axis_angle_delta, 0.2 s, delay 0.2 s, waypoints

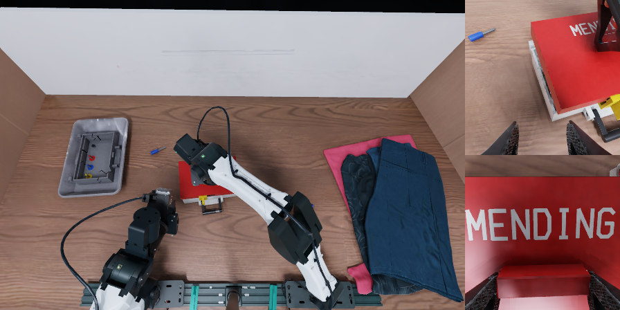R 347 86 112, 27 5 -96, 14 -99 -1, 56. L 244 200 148, 80 -10 -59, -13 -99 -2, 32. Camera 41 18 876, 45 -1 -89, 0 -100 1

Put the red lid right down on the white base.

right position: 0.4 0.6 -0.4; rotation: 0.80 -0.21 0.56 0.8; gripper: 4.2
left position: 0.0 0.0 0.0; rotation: 0.35 0.29 0.89 0.1; gripper: 3.2
